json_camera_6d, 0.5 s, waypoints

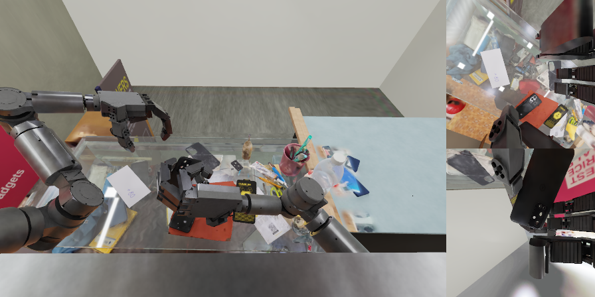R -95 67 515, -40 -58 71, 60 42 68, 64, tips -58 -55 143, -79 -134 144, -50 -143 139, -5 -90 64. L -238 -28 584, 0 93 38, 52 -33 79, 89, tips -59 64 141, -77 162 130, -56 190 129, -11 105 32. Base. Head 0 50. Camera 632, 0 -64 -77
{"right": {"position": [-0.095, 0.067, 0.515], "rotation": [0.690, -0.700, -0.182, 0.603, 0.418, 0.679], "gripper": 0.064, "thumb": [-0.058, -0.055, 0.143], "index": [-0.079, -0.134, 0.144], "middle": [-0.050, -0.143, 0.139], "ring": [-0.005, -0.090, 0.064]}, "left": {"position": [-0.238, -0.028, 0.584], "rotation": [-0.856, -0.195, 0.478, 0.516, -0.326, 0.792], "gripper": 0.089, "thumb": [-0.059, 0.064, 0.141], "index": [-0.077, 0.162, 0.130], "middle": [-0.056, 0.190, 0.129], "ring": [-0.011, 0.105, 0.032]}, "base": [0.000, 0.000, 0.000], "head": [0.000, 0.870]}

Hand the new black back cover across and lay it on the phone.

{"right": {"position": [-0.098, 0.089, 0.549], "rotation": [0.595, -0.802, 0.055, 0.734, 0.571, 0.368], "gripper": 0.058, "thumb": [-0.058, -0.055, 0.143], "index": [-0.080, -0.134, 0.144], "middle": [-0.050, -0.144, 0.139], "ring": [-0.006, -0.090, 0.064]}, "left": {"position": [-0.196, -0.047, 0.673], "rotation": [-0.810, -0.457, 0.367, 0.575, -0.499, 0.649], "gripper": 0.092, "thumb": [-0.059, 0.064, 0.140], "index": [-0.077, 0.162, 0.130], "middle": [-0.056, 0.189, 0.129], "ring": [-0.011, 0.105, 0.032]}, "base": [0.000, 0.000, 0.000], "head": [0.000, 0.867]}
